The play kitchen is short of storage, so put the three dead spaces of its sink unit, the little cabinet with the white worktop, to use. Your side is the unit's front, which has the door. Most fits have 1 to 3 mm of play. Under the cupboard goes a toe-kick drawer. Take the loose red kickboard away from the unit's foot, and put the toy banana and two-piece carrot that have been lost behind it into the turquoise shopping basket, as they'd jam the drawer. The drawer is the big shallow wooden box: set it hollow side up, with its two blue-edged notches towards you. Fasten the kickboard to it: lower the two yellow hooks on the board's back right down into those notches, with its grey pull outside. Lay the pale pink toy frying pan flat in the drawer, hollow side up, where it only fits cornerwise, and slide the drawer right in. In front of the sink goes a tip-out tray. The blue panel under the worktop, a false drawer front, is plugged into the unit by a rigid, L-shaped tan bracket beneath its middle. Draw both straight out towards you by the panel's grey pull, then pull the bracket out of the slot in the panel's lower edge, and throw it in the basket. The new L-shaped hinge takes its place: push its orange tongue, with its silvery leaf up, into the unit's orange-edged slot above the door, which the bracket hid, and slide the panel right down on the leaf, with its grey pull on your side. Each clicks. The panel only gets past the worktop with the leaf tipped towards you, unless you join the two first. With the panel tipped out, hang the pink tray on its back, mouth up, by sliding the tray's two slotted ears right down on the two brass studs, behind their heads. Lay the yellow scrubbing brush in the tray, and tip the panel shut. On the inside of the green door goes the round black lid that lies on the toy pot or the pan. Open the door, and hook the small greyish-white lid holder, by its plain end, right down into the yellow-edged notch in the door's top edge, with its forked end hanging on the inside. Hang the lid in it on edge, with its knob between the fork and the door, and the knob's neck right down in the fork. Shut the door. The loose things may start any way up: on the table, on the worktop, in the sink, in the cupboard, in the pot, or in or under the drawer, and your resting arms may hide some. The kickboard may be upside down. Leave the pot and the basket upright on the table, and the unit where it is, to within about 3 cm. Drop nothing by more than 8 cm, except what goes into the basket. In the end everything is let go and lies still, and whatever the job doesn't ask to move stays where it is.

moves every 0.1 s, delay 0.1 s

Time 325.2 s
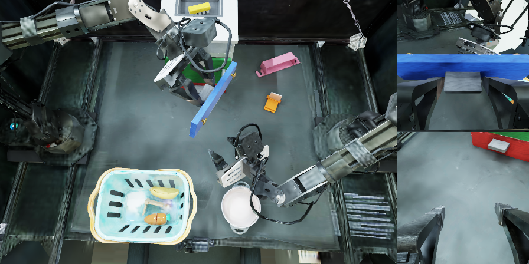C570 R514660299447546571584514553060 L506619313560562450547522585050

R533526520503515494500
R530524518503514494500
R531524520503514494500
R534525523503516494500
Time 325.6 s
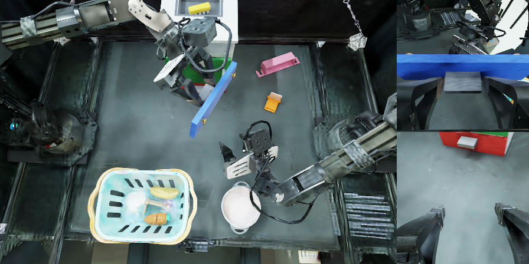C570 R523664305461548579592512537060 L506619313560562450547522585050

R531524523504515494500
R532524524503516494500
R535525525503517493500
R532523523503515493500
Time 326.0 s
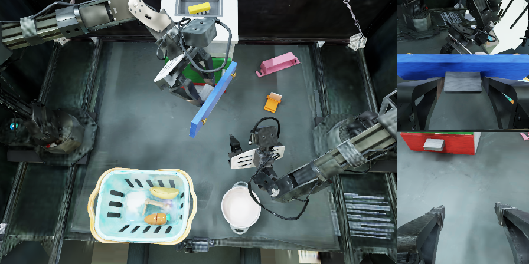C570 R532669311478549585598510519060 L506619313560562450547522585050

R532523524503515494500
R534523526503516494500
R532522524503514493500
R532522526503515493500
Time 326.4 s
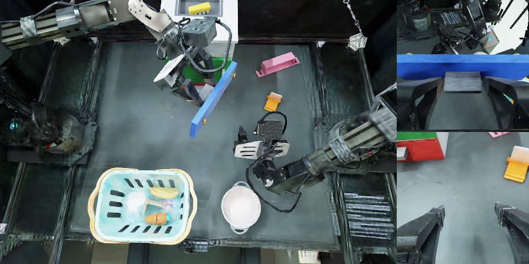C570 R541674318496549587600508500060 L506619313560562450547522585050

R533524528502517493500
R531522526502515493500
R530521525502514493500
R527520522502513494500
